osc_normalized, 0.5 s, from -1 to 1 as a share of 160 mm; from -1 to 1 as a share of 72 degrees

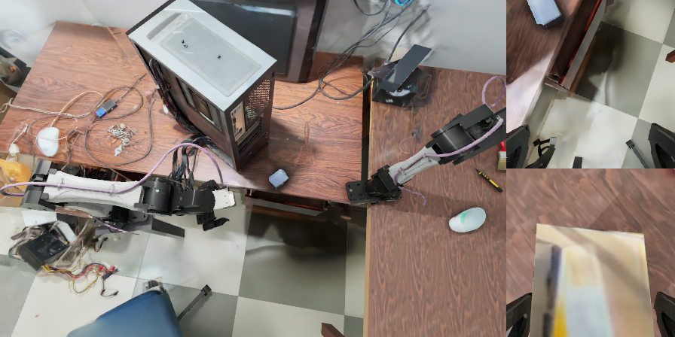R 164 -841 82, 32 -47 -82, -83 -55 -1, 89. L -35 82 164, 5 -56 -83, -99 -13 3, 89. Camera -192 -10 959, 32 -2 -95, -10 -99 -1

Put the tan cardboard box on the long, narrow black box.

[-0.006, 0.000, -0.003, 0.000, 0.000, 0.000, -1.00, 0.000, 0.000, 0.000, 0.000, 0.000, 0.000, -0.99]
